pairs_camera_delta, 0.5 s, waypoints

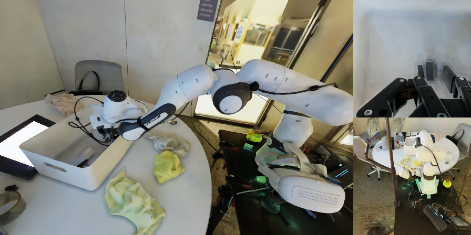R -382 114 790, -44 58 68, 87 46 17, 33. Camera 594, 14 -84 -53

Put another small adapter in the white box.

position x=+59 y=-111 z=-147 rotation rx=-2.3 ry=+20.3 rz=+10.5 grip=-1
